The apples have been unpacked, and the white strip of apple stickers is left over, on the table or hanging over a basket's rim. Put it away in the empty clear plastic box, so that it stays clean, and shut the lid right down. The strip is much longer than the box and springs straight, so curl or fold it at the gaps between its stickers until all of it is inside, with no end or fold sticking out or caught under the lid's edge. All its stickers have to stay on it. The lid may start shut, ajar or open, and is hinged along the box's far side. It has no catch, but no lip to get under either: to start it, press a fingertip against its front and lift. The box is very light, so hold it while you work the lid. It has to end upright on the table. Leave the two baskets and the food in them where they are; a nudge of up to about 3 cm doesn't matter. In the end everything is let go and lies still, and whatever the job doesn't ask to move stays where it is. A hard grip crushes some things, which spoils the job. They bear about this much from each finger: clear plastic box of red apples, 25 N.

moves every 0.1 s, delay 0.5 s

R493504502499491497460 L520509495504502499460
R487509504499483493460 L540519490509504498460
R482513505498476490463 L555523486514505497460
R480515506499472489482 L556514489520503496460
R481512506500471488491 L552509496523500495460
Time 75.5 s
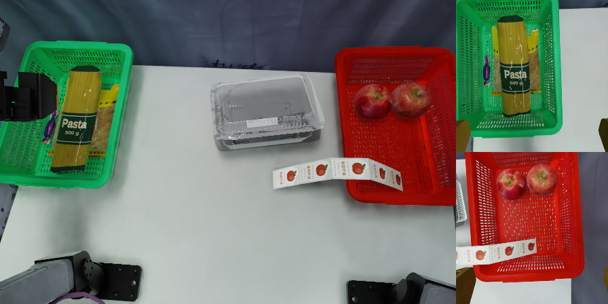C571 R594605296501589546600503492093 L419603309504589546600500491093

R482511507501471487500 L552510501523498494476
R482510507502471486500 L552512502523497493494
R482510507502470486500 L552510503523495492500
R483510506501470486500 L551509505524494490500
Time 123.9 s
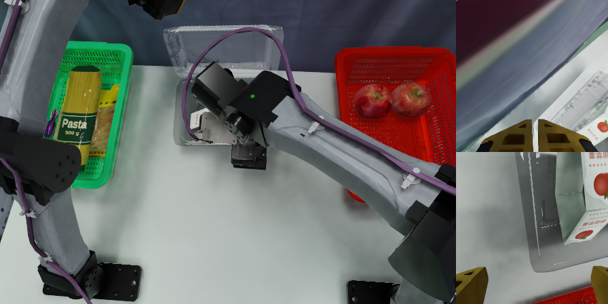C571 R507652307502597525509475596073 L476614362544579543572498430000

R499531508499497500492 L509500510507497498500
R500532509499497499492 L505490508507498498500
R501528511498497499492 L501483495507498497500
R501524512498498499492 L499485481506499498500
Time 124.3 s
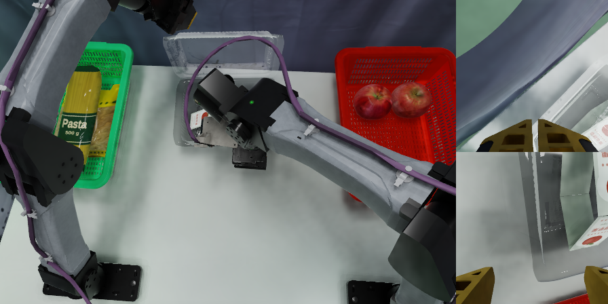C571 R507656307502597525509475596063 L479626362542582539572496430000

R501517510498498499492 L498482468505499498500
R501513507498498499492 L500471466508499497500
R500511504498498499492 L500467467510499496500
R500510503498498499492 L499472467509499496500
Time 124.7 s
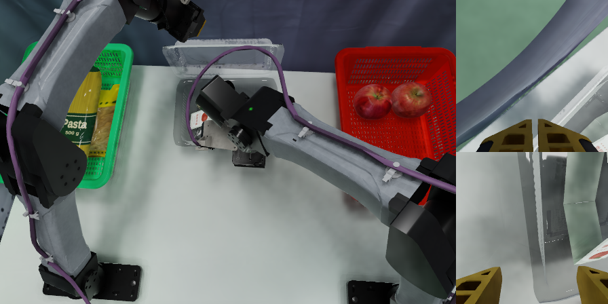C571 R507662309501597526508474596051 L482632363542581540573496431000

R500497498498498499493 L498481468508499497500
R500483492498498499500 L498487469507498497500
R503472483 L499490478507498498500
R507462476 L500488487507498497500
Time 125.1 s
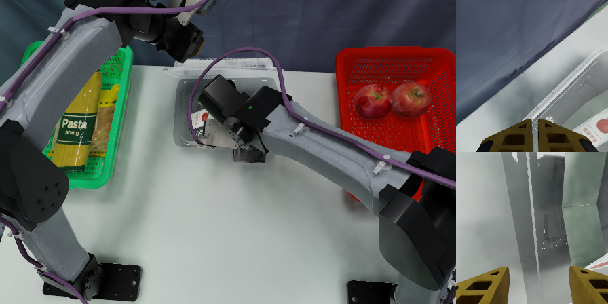C571 R507665311501597526508474596041 L481635354541583537573495432000

R508462476 L500485497507498497500
R512459470 L499486498507499497500
R519464464 L499486497506499497500
R526469457 L499487494506499497500
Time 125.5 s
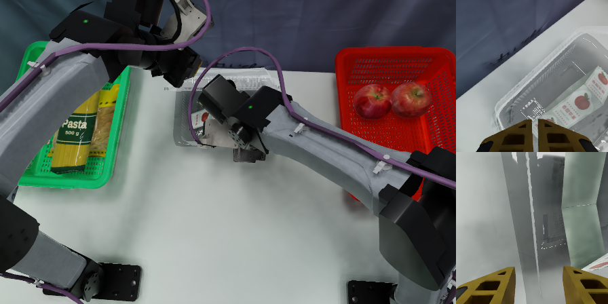C571 R507664310501597526508474596031 L480634340541582539572496431000

R523478464497501498500 L500485496506499497500
R525478467497502498500 L501486495506499498500
R528478467498502498500 L500487494506499498500
R532476462497502497500 L500489492506499498500
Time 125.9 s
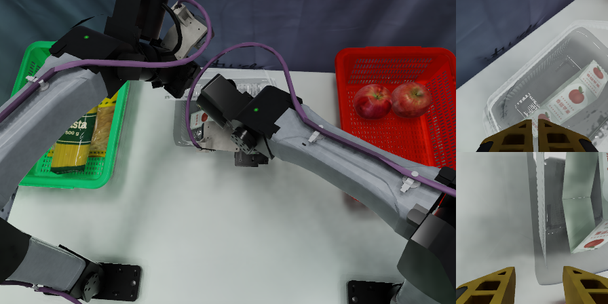C571 R508655305499596527506473596031 L480635337542582540573496431000

R538471469498501498500 L499492489506499497500
R542469479 L499493489506499497500
R547472485498502497500 L499494488506499497500
R550474489497501496500 L500495489506499497500
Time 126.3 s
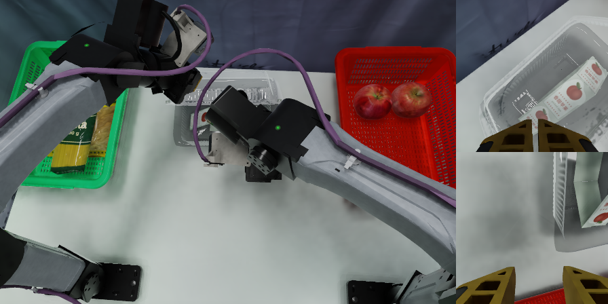C571 R512648296498596527506473596031 L480637335542582540573497431000

R551476490496499496500 L500496489507499497500
R551476490496497496500 L500498488507499497500
R538482488495496497500 L501494493507499497500
R523489487495496497500 L501499492507499497500
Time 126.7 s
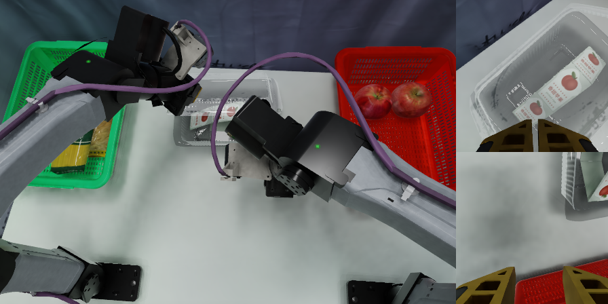C571 R520640290497596528507473596031 L480640330542582540573496431000

R510495487495496498500 L501505490507498497500
R505496489496497499500 L501511488506498497500
R504496490497497500500 L503510492506498497500
R504496491497497500500 L504499501507498496500
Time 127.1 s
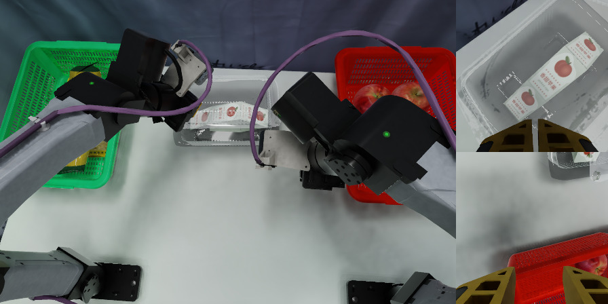C571 R534632291500596529510471595031 L479644324541582539572497431000

R503495492 L507494505508498496500
R502495494 L509494507508499496500
R501495497 L510498505507499496500
R500496500 L508500505505499497500
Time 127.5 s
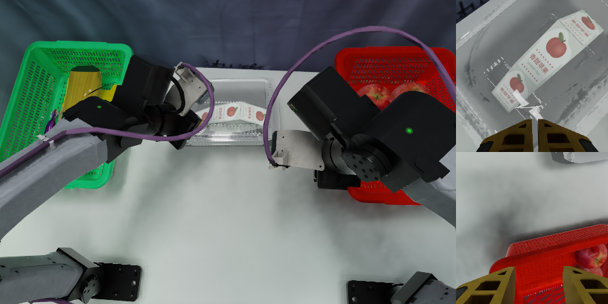C571 R538631290502596527508473596031 L479652318541583539572497431000

R499497501 L507501505504498498500
R499498502 L505500505504498498500
R499499502 L505504504503498499500
L504506504
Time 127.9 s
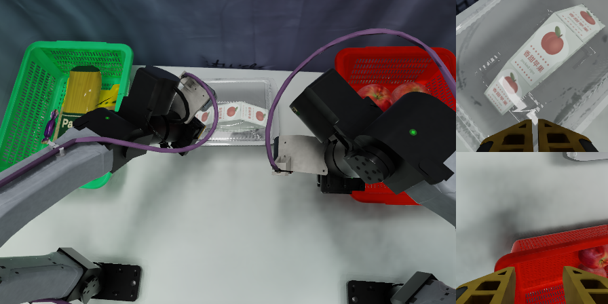C571 R539631288502597524506476597031 L481655318542581541572498431000

L505507504
L505507504
L503506503
L501506501
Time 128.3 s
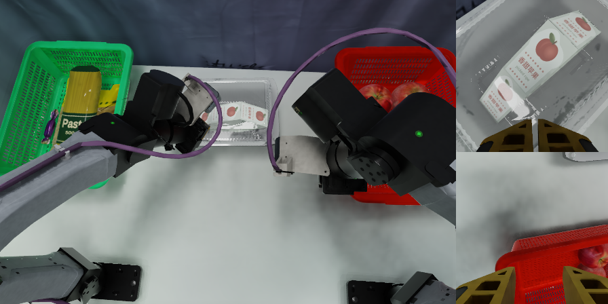C571 R539630288501597524506476597031 L483655318543579543572498431000

L499506500
L498506500
L498506499
L498506499
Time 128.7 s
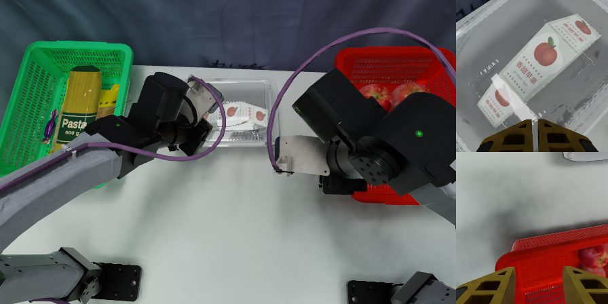C571 R539630288501597524506475597031 L484656319543578544573499431000

L498506499
L498506499
L497506498
L497506498
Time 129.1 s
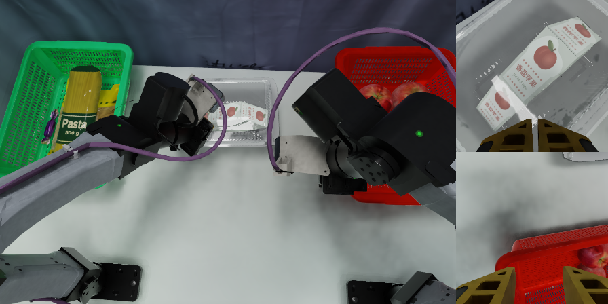C571 R539630288501597525506475597031 L485656319544578545573499431000

L497506498
L497505498
L497505498
L494493494
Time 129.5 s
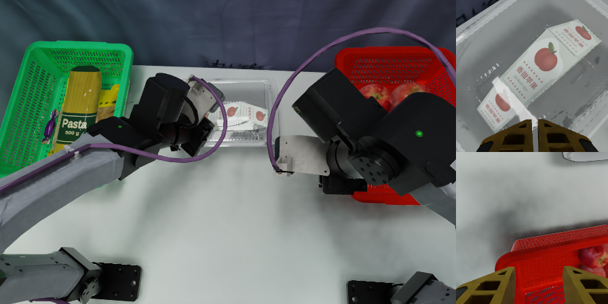C571 R539630288501597525506475597031 L485656319544577546573499432000

L490481490
L482470486
L475458485
L463450487
L454442494504501497500
L449438496506503495500
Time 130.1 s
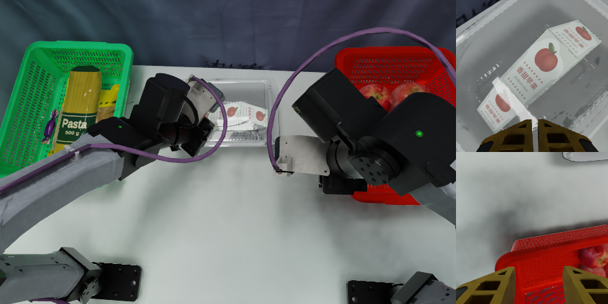C571 R539630288501597525506475597031 L485656319544577546573499432000

L452437493506507494500
L460441490506509494500
L466446488506511494500
L480453488506512494500
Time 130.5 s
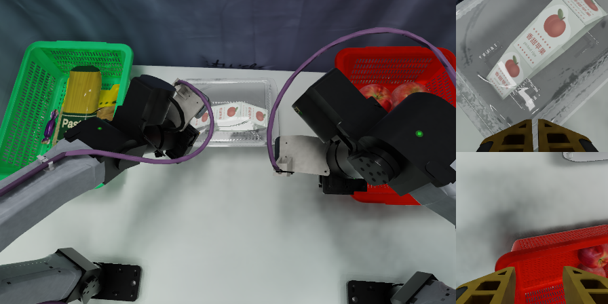C571 R539630288501597525506475597031 L477654314538583542575499434000

L490458489507511494500
L502463492508511494500
L508465494509510494500
L509465498510508494500
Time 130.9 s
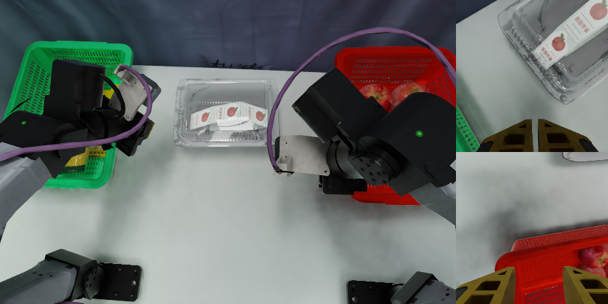C571 R539630288501597525506475597031 L455643314534583544580499439000

L509464501511506494500
L508464502511506493500
L508464503512505493500
L507469502510505494500
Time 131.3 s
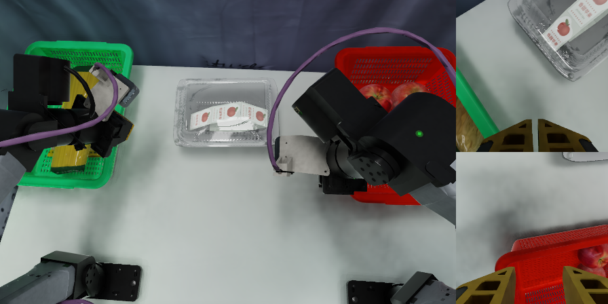C571 R539630288501597525506475597031 L448640312536584540578497437000

L506481500506504496500
L504493500502502498500
hold
hold
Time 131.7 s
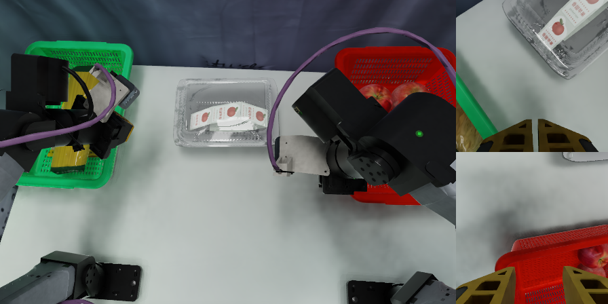C571 R539630288501597525506475597031 L449638311538583540576497435000

L500502500
L499502500
L499502500
L500502500
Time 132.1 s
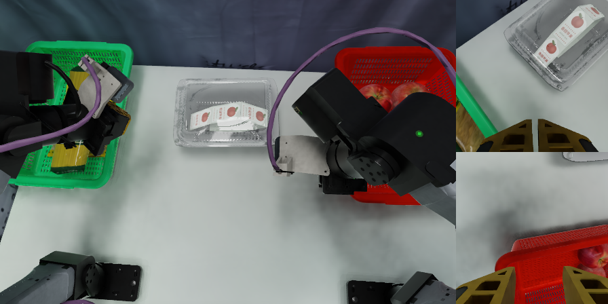C571 R539630288501597525506475597031 L450631312543578545573499432000

L500502500
hold
hold
hold
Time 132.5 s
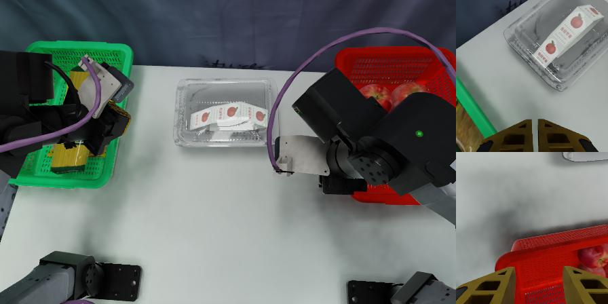C571 R539630288501597525506475597031 L450631312544578545573499431000

L499502500
L499502500
L499502500
hold
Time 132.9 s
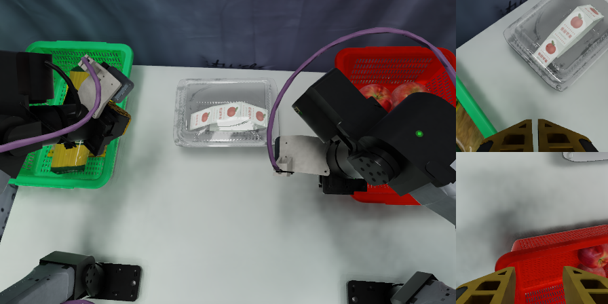C571 R539630288501597525506475597031 L450631312544578545573499431000

L499502500
L499502500
L499502500
L499502500
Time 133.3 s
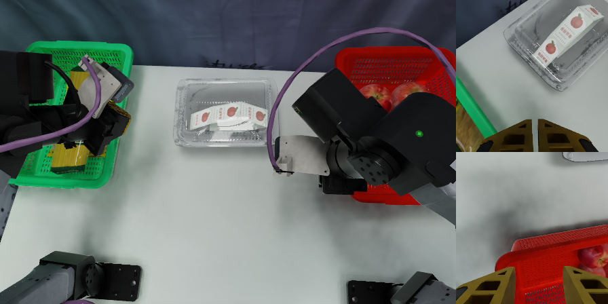C571 R539630288501597525506475597031 L450631312544578545573499431000

L499502500
done
